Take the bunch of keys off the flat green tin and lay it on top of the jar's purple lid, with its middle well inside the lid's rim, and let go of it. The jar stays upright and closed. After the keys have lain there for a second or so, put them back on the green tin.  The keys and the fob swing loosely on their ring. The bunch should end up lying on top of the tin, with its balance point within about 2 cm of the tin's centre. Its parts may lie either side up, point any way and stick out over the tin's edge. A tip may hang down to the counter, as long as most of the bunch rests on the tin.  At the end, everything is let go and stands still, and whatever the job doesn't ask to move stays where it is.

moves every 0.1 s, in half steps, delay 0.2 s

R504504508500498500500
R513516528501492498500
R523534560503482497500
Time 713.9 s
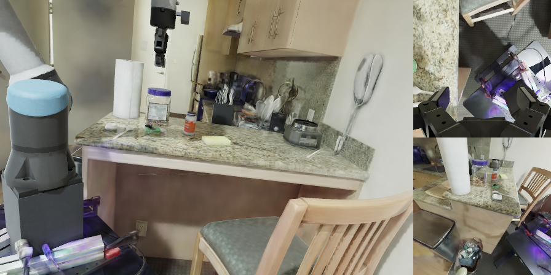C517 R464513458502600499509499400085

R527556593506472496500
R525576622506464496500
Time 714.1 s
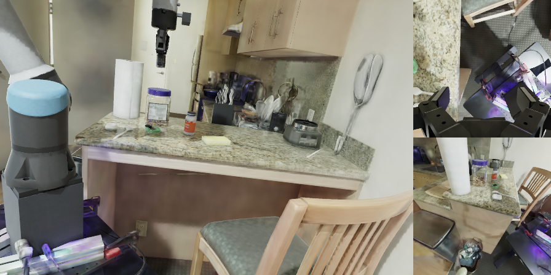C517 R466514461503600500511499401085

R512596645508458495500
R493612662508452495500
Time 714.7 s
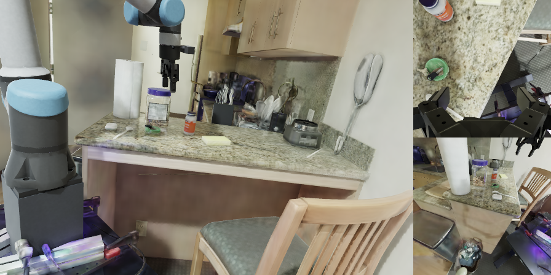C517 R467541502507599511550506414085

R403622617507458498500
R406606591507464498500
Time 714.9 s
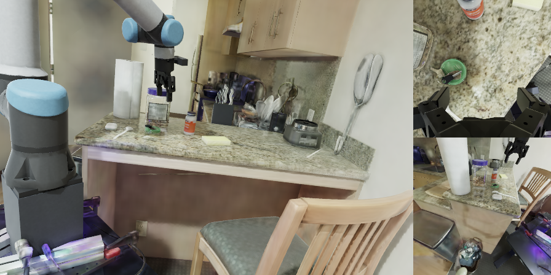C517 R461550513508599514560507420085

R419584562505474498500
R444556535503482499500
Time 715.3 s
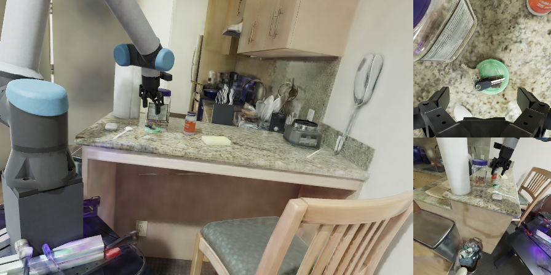C517 R447566529506598520575509434085

R494506498
R495504496
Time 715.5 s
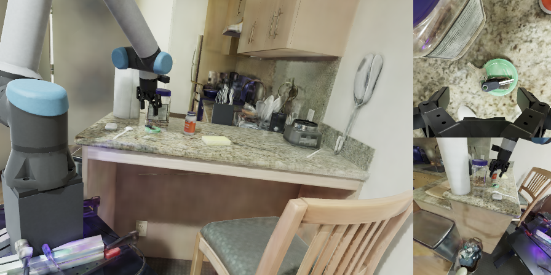C517 R445568530505598520576509436085

R497504497
R497504497
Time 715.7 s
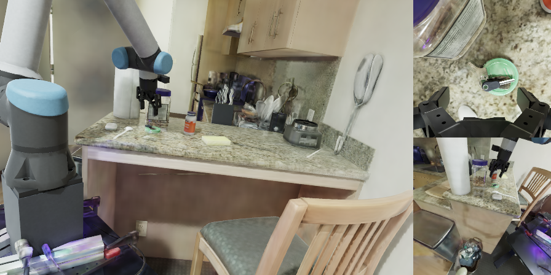C517 R445568530505598520576509436085

hold
hold
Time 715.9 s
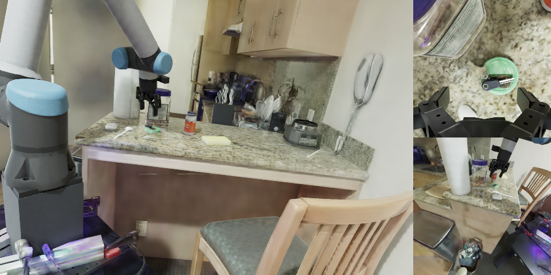C517 R445569530505598520576509436085

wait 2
R499510502500498500476
R501518503500494500476
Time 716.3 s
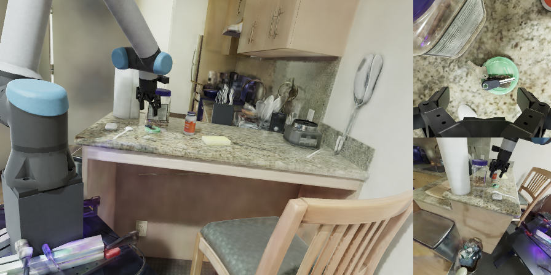C517 R445569529505598520576509436085

R502526505500492500464
R502526505500492500479
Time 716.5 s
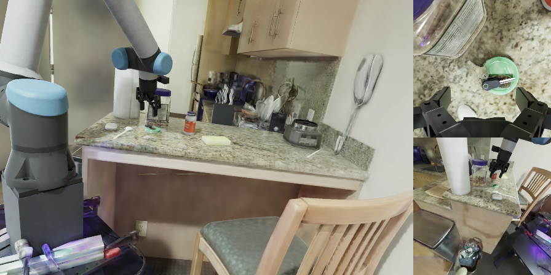C517 R445570530505598520577509437074

R502526505500496500470
R503524503500500500484
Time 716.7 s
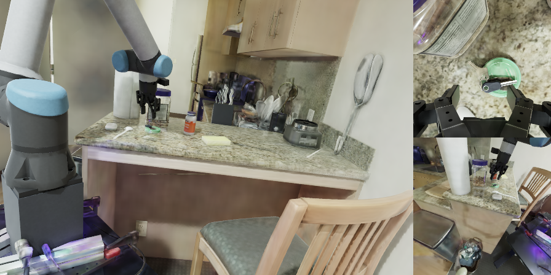C517 R445572530504598520579509439053

R503522503500502500487
R503520503
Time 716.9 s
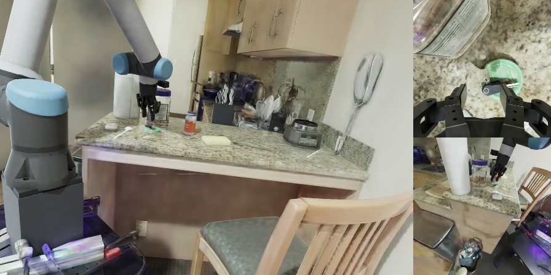C517 R445574531504598520579509440037

R501516503
R499512502
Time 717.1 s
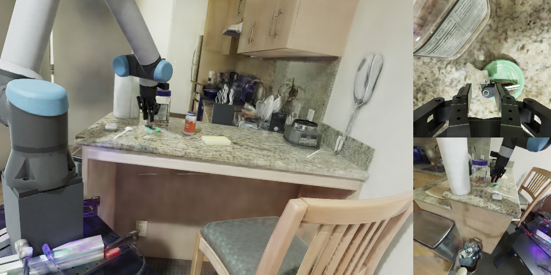C517 R445576531504598520579509439030

R500506500500500500469
R500504500500500500469
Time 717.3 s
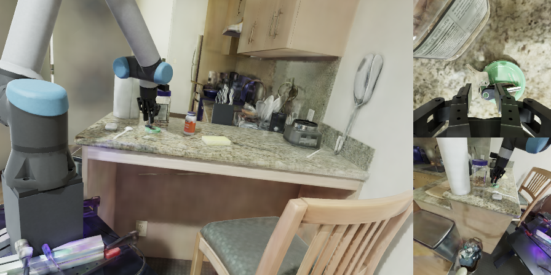C517 R445577531504598520579509439030

R500502500500500500472
R500502500500500500488
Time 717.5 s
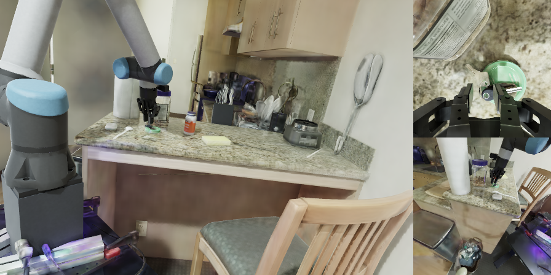C517 R445578531504598520579509439020

R501502498500500500494
hold
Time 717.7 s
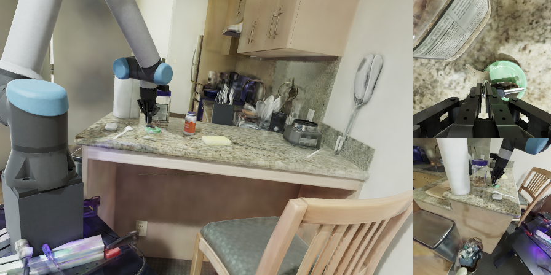C517 R445578531504598520579509439005

hold
hold
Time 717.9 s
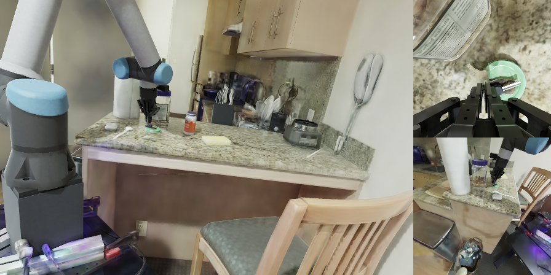C517 R445577531504598520579509439004

hold
hold
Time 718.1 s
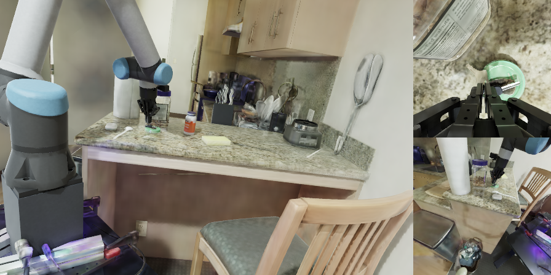C517 R445577532504598520579509439004

hold
hold
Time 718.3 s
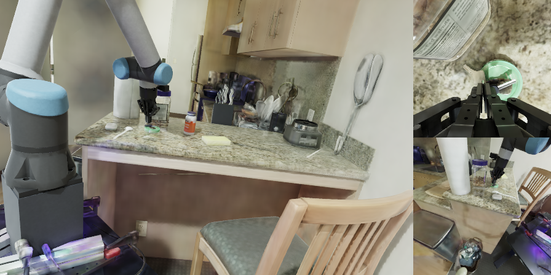C517 R445577532504598520579509439003

R501492498
R501482498
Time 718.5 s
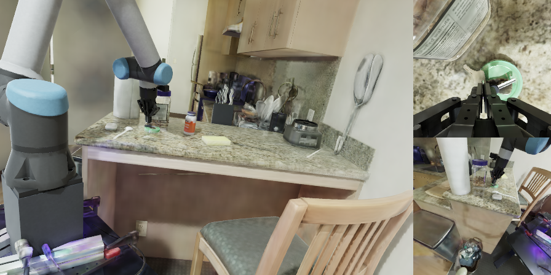C517 R445577531504598520579509439003

R501454498
R502434501
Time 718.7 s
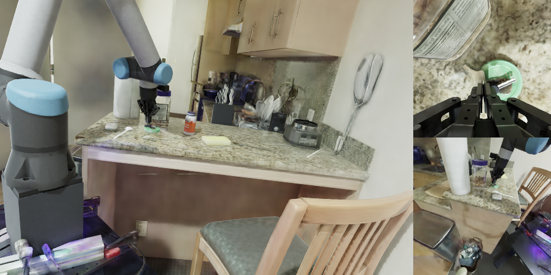C517 R445577531504598520579509439003

R504406501496500499497
R503396503491500501497
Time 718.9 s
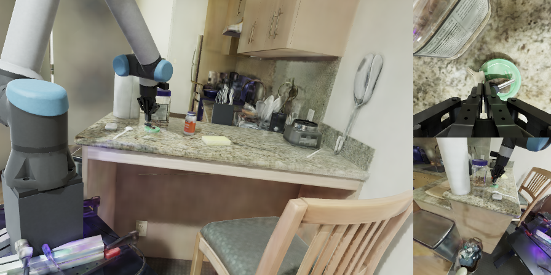C517 R445572531503598519579509439003

R503384503489500500497
R502386505489502502497
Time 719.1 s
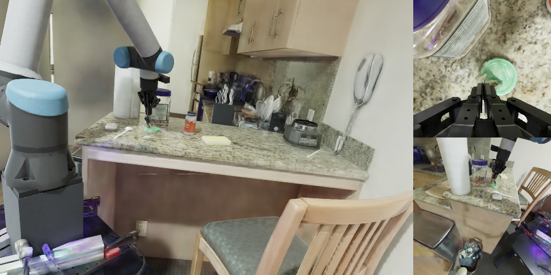C517 R445563531503599517579508439003

R504384508489502500497
R502386511489502500497
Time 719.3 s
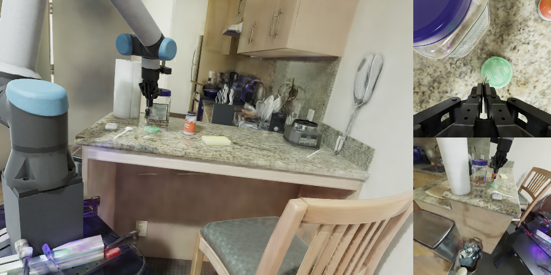C517 R445556531502599514579507439003

R503386516489500500497
R502388518489500500497
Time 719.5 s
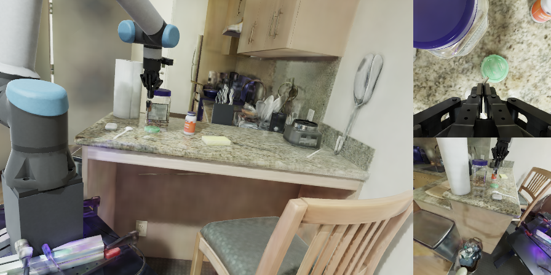C517 R445547531502600510578505438003

R504390529487500500497
R505396538487500500497
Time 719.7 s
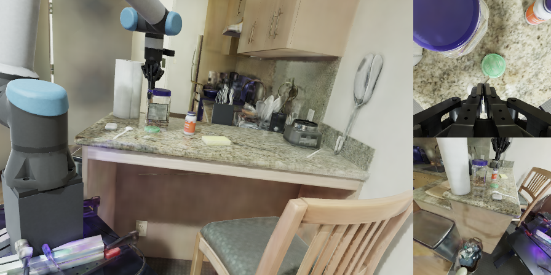C517 R445537532501600506578503438003

R505436532491500501497
R503472514
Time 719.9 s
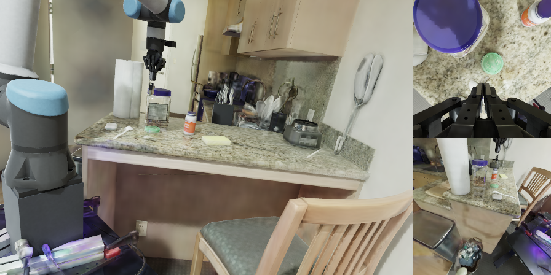C517 R446528535501600502578500438003

hold
hold
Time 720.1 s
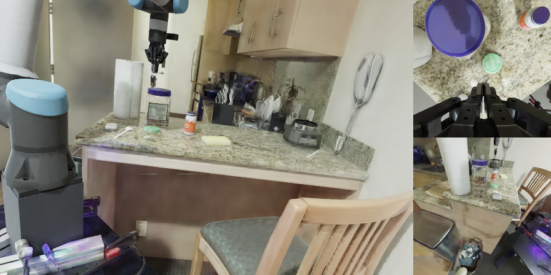C517 R446522538501600499578499438003

hold
hold
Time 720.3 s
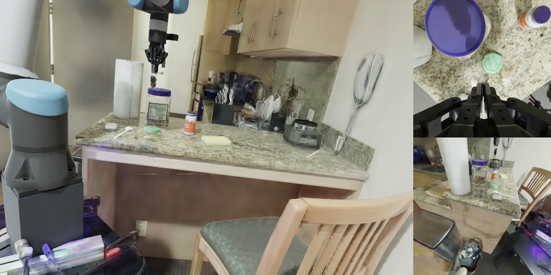C517 R446522538500600499578499438003

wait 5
R506496517
R521492559
R537494612
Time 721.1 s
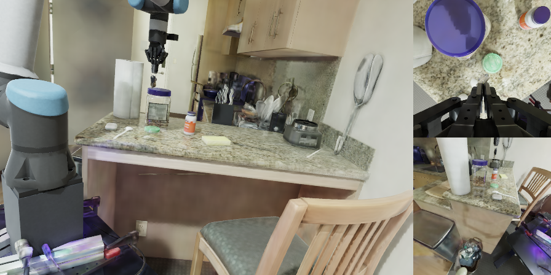C517 R446522538501600499578499438003

R547504650
R546518658
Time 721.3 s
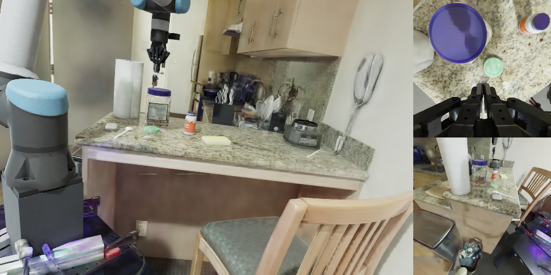C517 R448521544501600499578499438003

R536528637
R521526593
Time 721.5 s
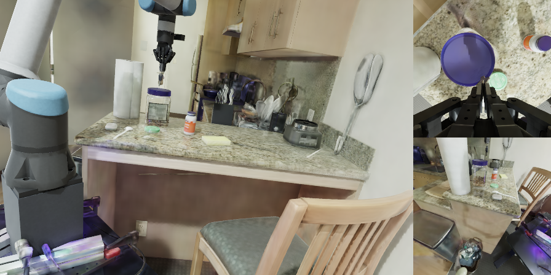C517 R453521557501600500578499438003

R505518543
R498510512
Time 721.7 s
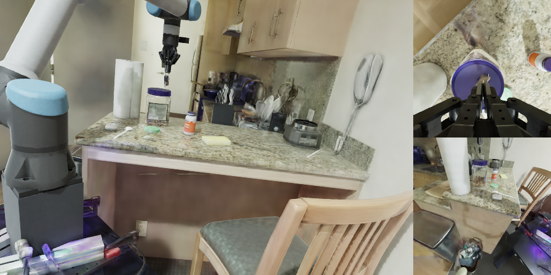C517 R457522569501600500578499438003

R496508500
R496508500
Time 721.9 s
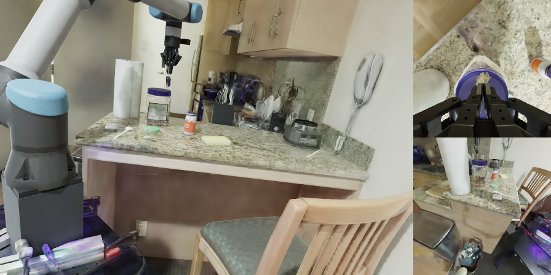C517 R458523573501600500578499438003

R496508500
R496508500
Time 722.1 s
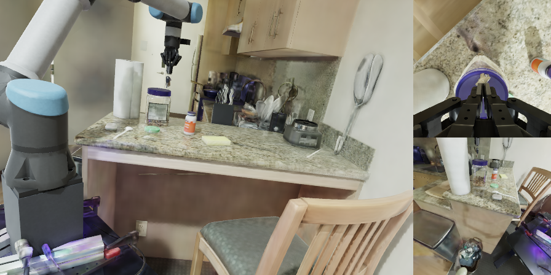C517 R458523573501600500578499438003

R496506500
R498504499
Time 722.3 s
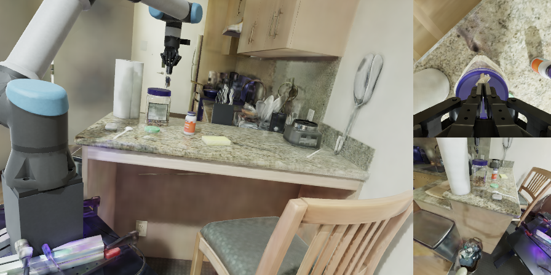C517 R457524573501600499578499438003

hold
hold
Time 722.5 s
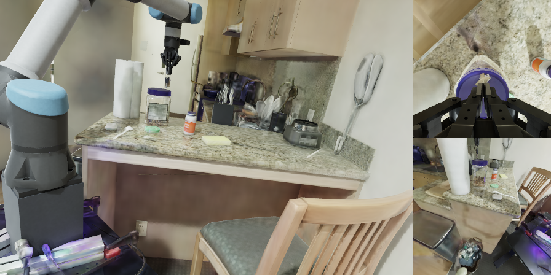C517 R457524573501600499578499438003

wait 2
R494508493
R490514488
R484514481
R484506481
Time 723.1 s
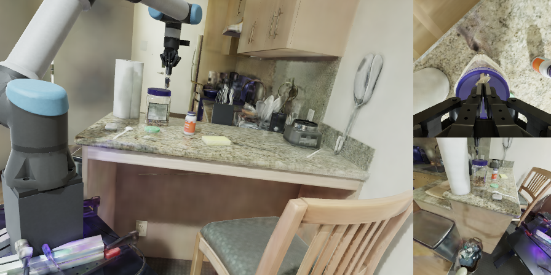C517 R457525572501600499578499438003

R481506478
R482508478
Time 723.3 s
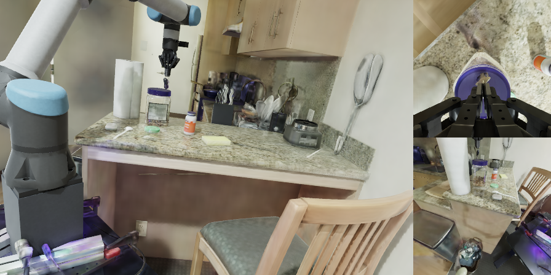C517 R455526570501600499578499438003

R481510476
R482506478
